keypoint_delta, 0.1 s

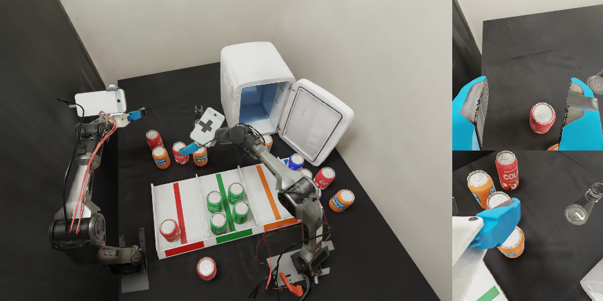R -151 791 566, -70 60 39, 46 -5 89, 88. L -370 671 637, -9 57 82, 100 1 9, 74. Camera 971, 1 83 56, 100 -2 0

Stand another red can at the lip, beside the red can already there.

R500525502502506482502515492 L500500500505500500496500499
